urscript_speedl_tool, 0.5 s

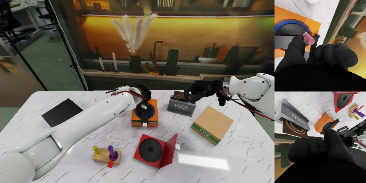R 233 469 404, -79 47 -39, 24 -34 -91, 0, tips 14 -142 183, 12 -160 185, 10 -130 121, 20 -128 110, 29 -125 98. L 10 570 484, -22 97 13, 50 0 87, 31, tips -44 135 183, -41 186 184, -16 137 116, -2 136 108, 9 134 100. Camera 702, -2 71 71, 100 2 0

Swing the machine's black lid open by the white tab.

speedl(in_tool([0.000, 0.000, 0.000, 0.00, 0.00, 0.00]), a=5) # right
rq_move(255) # right
set_thumb([0.000, 0.000, 0.000]) # right
set_index([0.000, 0.000, 0.000]) # right
set_middle([0.000, 0.000, 0.000]) # right
set_ring([0.000, 0.000, 0.000]) # right
set_little([0.000, 0.000, 0.000]) # right
speedl(in_tool([-0.008, -0.009, -0.044, -0.01, 0.01, 0.00]), a=5) # left
rq_move(153) # left
set_thumb([-0.006, -0.006, 0.001]) # left
set_index([-0.005, 0.006, 0.001]) # left
set_middle([0.000, 0.000, 0.000]) # left
set_ring([0.000, 0.000, 0.000]) # left
set_little([0.000, 0.000, 0.000]) # left
